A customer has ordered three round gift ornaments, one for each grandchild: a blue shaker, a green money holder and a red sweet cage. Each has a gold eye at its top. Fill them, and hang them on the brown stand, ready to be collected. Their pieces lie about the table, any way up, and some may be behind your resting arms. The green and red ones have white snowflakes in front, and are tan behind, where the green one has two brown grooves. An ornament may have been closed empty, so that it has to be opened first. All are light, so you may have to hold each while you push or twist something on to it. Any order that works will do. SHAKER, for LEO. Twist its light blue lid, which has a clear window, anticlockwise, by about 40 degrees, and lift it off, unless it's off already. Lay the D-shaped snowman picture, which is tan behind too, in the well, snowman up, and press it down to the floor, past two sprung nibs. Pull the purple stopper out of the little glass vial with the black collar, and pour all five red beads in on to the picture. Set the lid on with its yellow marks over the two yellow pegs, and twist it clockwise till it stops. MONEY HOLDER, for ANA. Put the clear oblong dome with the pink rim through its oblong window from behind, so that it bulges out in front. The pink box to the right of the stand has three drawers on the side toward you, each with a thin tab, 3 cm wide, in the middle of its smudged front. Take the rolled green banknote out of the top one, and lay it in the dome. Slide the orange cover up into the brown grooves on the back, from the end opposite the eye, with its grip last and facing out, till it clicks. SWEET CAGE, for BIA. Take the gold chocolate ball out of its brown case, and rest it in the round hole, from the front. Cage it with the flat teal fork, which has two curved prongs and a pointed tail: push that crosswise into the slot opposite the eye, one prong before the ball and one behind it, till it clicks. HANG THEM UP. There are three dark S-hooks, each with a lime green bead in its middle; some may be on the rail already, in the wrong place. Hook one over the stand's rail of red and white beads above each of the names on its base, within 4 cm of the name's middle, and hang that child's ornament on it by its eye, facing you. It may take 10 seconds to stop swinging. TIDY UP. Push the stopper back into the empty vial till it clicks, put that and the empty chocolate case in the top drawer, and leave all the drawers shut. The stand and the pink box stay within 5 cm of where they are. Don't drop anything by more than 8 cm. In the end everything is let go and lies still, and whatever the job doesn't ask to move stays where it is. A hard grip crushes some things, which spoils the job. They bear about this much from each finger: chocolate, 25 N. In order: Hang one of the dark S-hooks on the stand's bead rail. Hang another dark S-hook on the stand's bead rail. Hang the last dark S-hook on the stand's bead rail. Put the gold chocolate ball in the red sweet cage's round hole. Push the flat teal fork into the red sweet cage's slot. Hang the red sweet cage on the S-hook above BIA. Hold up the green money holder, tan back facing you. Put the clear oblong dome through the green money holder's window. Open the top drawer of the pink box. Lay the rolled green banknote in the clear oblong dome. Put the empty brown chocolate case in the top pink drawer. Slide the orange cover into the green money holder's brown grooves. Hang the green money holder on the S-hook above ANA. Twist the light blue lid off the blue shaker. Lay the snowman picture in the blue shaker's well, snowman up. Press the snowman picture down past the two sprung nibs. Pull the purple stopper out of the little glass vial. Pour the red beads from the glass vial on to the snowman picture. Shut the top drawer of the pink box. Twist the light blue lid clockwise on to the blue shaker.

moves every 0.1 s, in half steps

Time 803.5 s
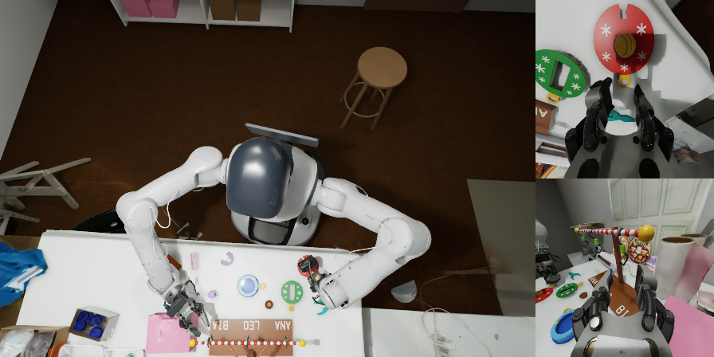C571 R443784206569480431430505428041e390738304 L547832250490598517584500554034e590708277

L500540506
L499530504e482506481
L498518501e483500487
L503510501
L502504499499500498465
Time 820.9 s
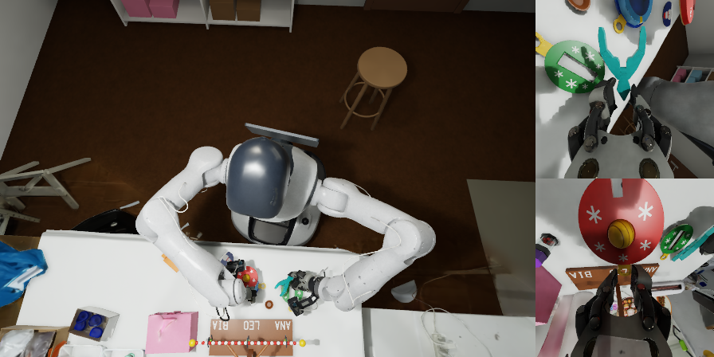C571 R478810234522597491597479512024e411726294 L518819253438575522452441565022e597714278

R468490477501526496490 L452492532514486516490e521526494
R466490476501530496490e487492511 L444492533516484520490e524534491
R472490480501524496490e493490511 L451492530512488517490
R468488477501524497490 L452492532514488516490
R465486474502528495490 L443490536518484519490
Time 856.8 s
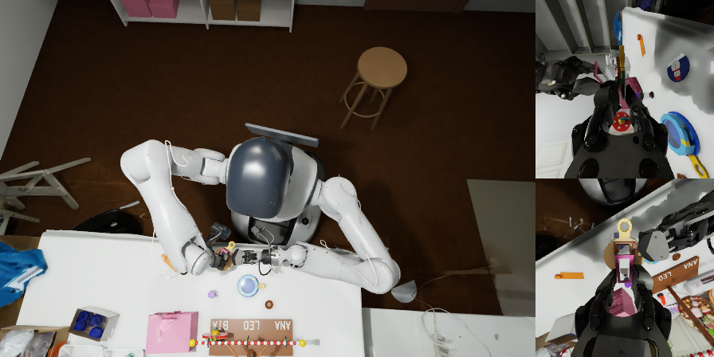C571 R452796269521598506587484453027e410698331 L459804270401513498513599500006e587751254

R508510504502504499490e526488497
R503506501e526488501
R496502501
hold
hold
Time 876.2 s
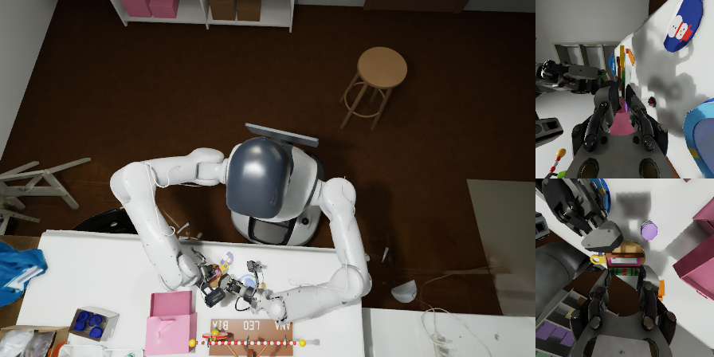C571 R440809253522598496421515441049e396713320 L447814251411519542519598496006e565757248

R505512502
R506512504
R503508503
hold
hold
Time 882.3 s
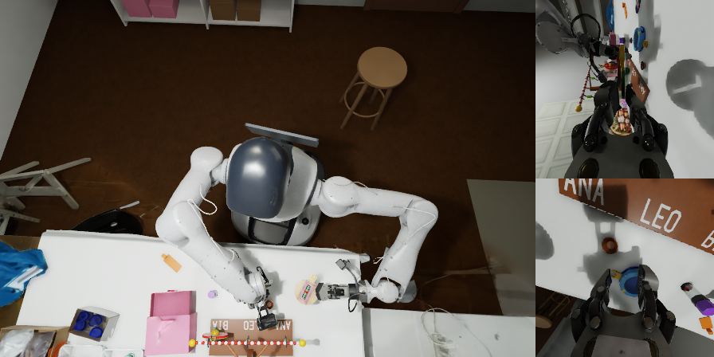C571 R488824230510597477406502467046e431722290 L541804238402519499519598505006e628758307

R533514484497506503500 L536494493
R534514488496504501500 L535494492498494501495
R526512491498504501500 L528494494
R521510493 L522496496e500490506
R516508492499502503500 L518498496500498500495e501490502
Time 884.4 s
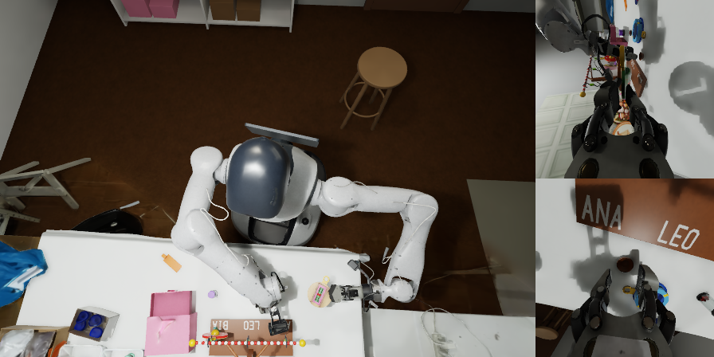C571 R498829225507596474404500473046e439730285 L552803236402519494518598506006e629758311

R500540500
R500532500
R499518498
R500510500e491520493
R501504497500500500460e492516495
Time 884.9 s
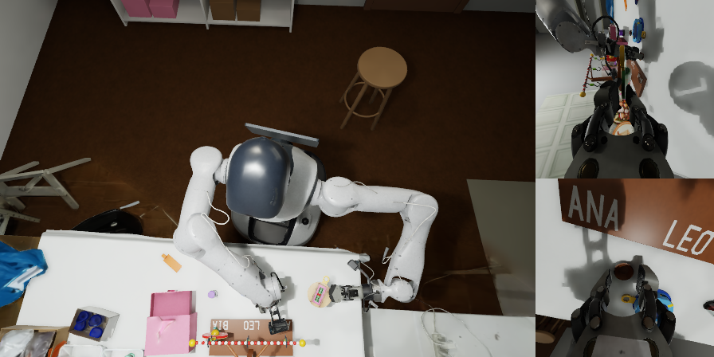C571 R498835225506596474404499473040e439735283 L552803236402519494518598506006e629758311

R503502501502500499460
R500500500500500500467
R500500500500500500467
R500500500500500500467
R500460500
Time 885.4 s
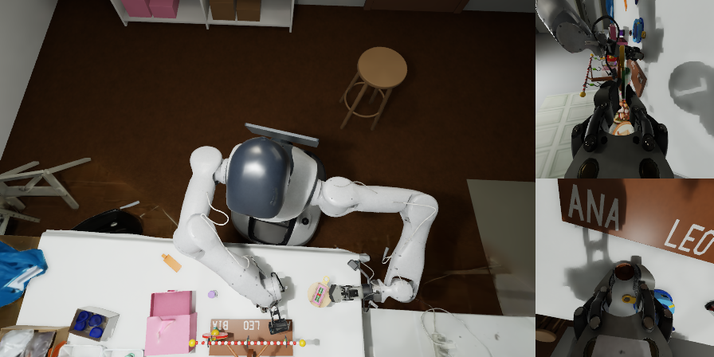C571 R498834225506597475404499473034e439735283 L552803236402519494518598506006e629758311

R500420500
R500436494
R498476494
hold
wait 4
R473472527499506498490
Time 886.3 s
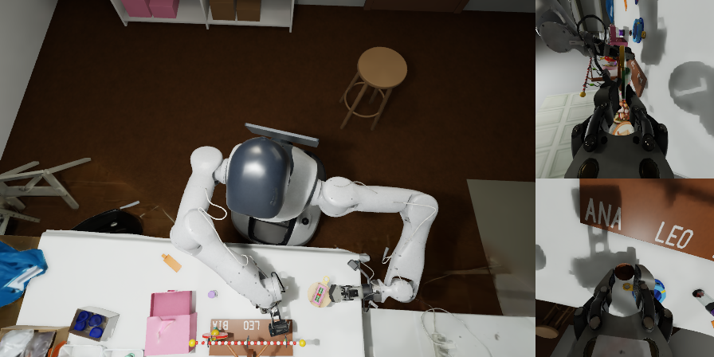C571 R497825226506597475403499474034e436728287 L552803236402519494518598506006e629758311

R449442552501512496490
R432428552500516494490
R423430547498518494490
R427444533496518495490
R434456517496516495490e451458554
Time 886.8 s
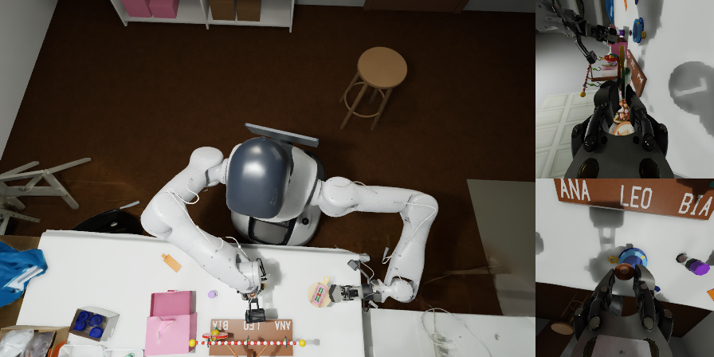C571 R480810238506596474401503489034e418718297 L552803236402519494518598506006e629758311

R436464512496516495490e464460553
R455476504496512499490
R454480502496512499490
R441480500495516498490
R429476498494520496490e470476547
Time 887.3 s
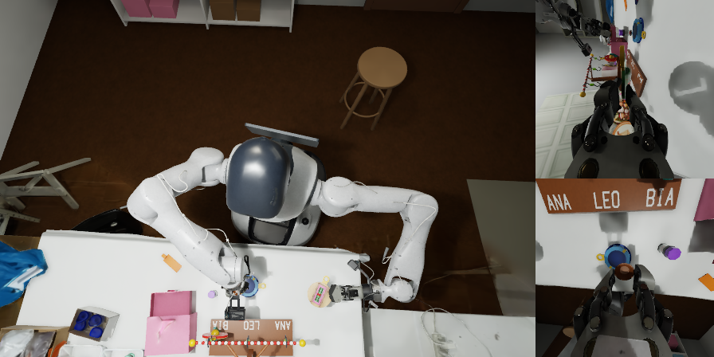C571 R466804239505595470400506502034e410712307 L552803236402519494518598506006e629758311

R455484499497514497490e494474536
R452484496496514501490
R440482498496518499490
R429478498493522498490
R454484497495514498490e495480534
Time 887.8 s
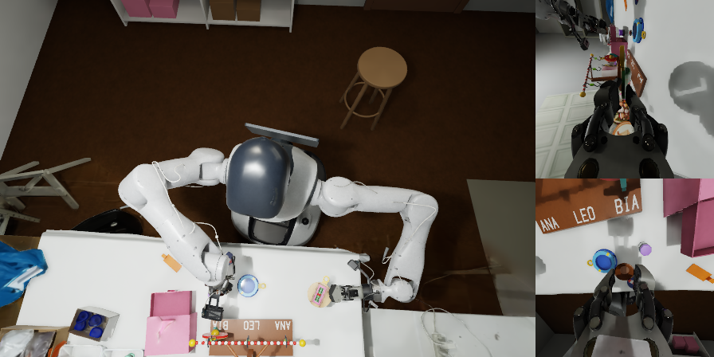C571 R452800239501594466402508517034e404709316 L552803236402519494518598506006e629758311

R454486495495514498490e503478533
R435482491494520500490
R427482492493524498490
R454488495496516499490
R455494488496514499490e508486516
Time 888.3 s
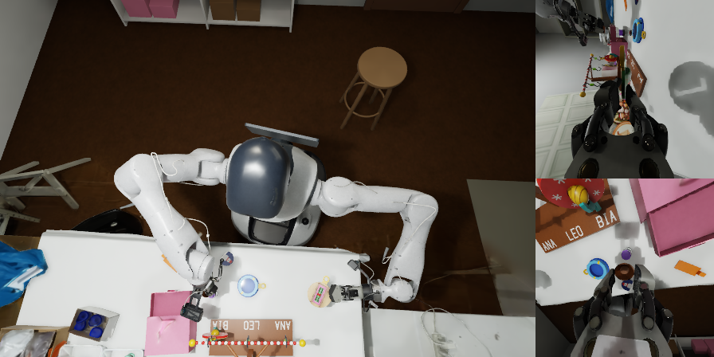C571 R439797238497593462406510532034e402706323 L552803236402519494518598506006e629758311

R441496479493518498490e512486515
R425494474492524503490
R454496485496516501490
R458502479496514499490
R448506468494516500490e507500491
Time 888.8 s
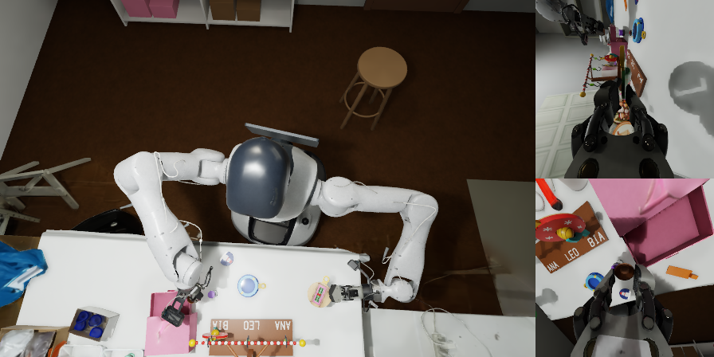C571 R425796232491591458412512546034e402705324 L552803236402519494518598506006e629758311

R444510469496516499490e510498488
R455508476496512501490
R467512480496510501490
R477518485498508501490
R481518488500506500490
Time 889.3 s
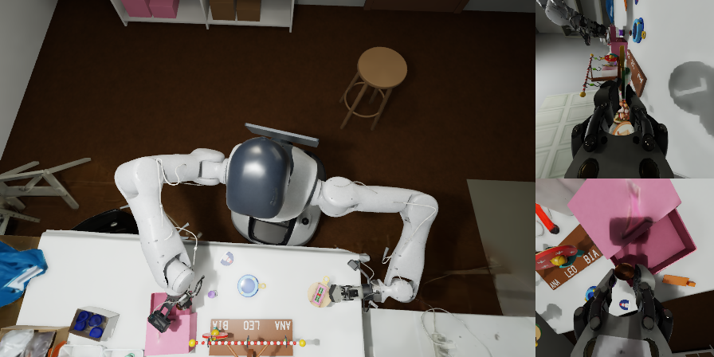C571 R416799227487589457417513554034e403706322 L552803236402519494518598506006e629758311

R483514489500504500490e513498489
R488512490498504501490e514496491
R489508493
R492508495498502501490
R489508493
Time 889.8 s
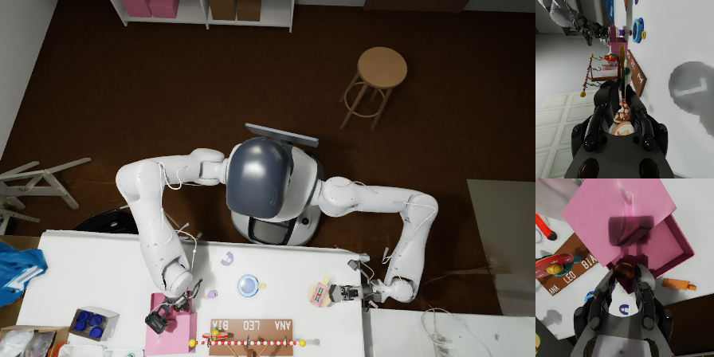C571 R413801225485589456418514556034e404706320 L552803236402519494518598506006e629758311

R491510493500504500490
R491508493
R497504497
R499502498e508496499
hold
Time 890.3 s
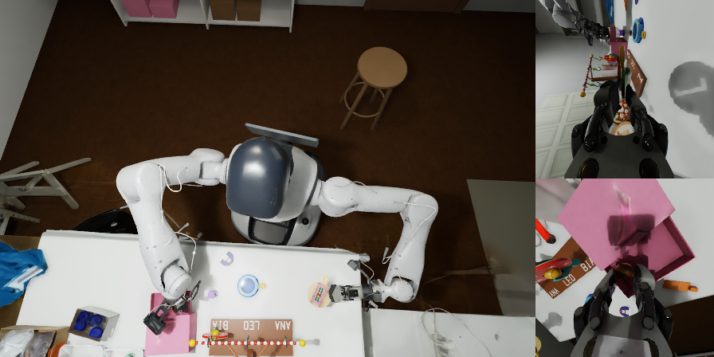C571 R412803224485589457419514557034e404707319 L552803236402519494518598506006e629758311

hold
hold
hold
R499512498
R500524500
R499532503
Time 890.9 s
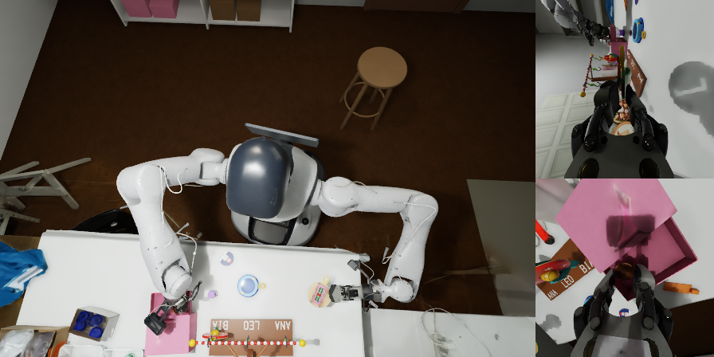C571 R412805224484588456419514557034e404708317 L552803236402519494518598506006e629758311

R501534504501500497490
R501532502
R499530503
R499522503
R499514504
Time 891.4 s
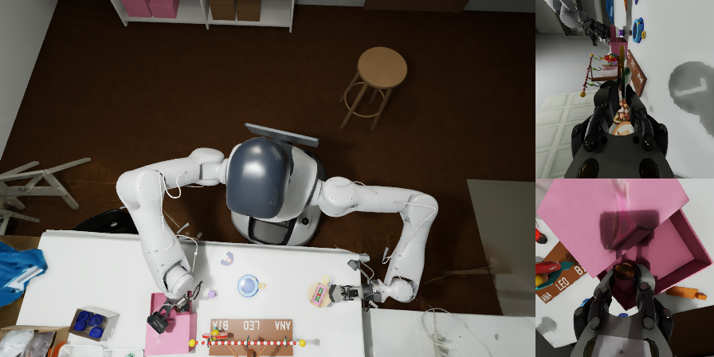C571 R412811224485589456419514557034e403710315 L552803236402519494518598506006e629758311

R501508502500500500514
R501506502500500500510
R501504502500500500507
hold
hold
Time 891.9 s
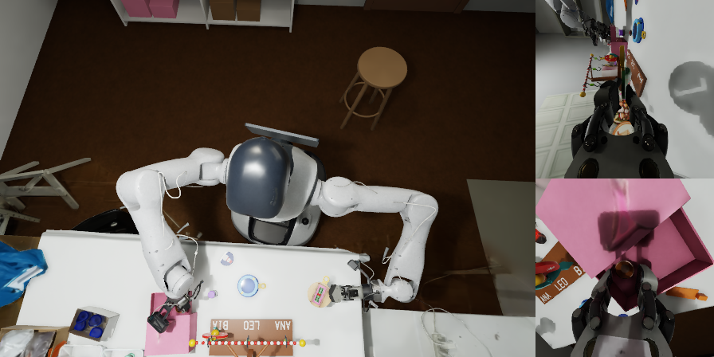C571 R412811224485588456419514557043e403710315 L552803236402519494518598506006e629758311

hold
R499480503
R499456503
R499440496
R498438494
R501462496
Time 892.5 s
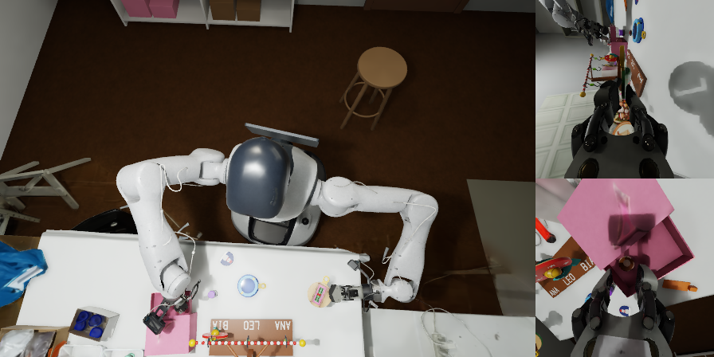C571 R412802224485589457419515557043e404707319 L552803236402519494518598506006e629758311

R499484496
hold
hold
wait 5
R491500516507486502482
R482502532514470503482
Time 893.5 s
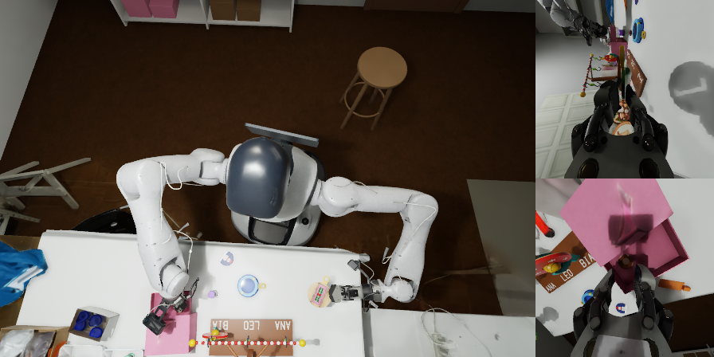C571 R411801226488590458414511550031e405706321 L552803236402519494518598506006e629758311

R476504539515468505489
R474504541515470507500
R476504540515470505500
R476504539515470505500
R474506541515468505500
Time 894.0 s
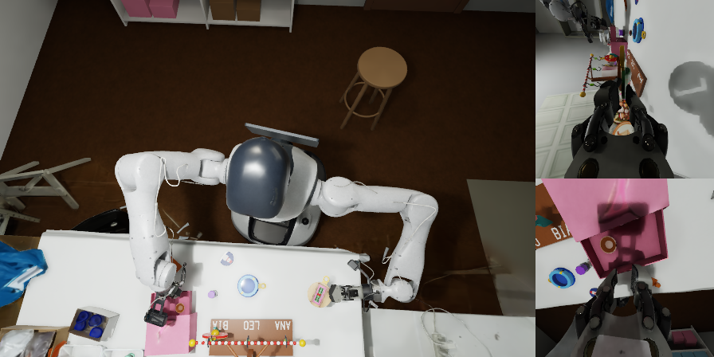C571 R406802237493595469403500522025e404704326 L552803236402519494518598506006e629758311

R476506540515468505500
R476508540515470507500
R476510540515470507500
R476514540517468505500e483508511
R478518540517468505500e480510509
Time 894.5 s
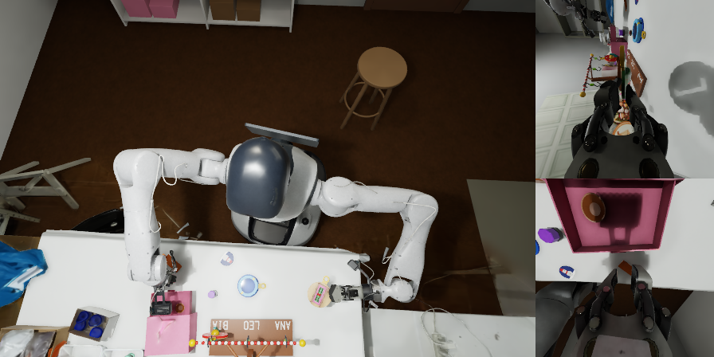C571 R399804247494598481401493491025e402704328 L552803236402519494518598506006e629758311

R480522539514470503500
R479524542517470505500
R478528544517468505500
R479532542517468505500
R480536544517468505500
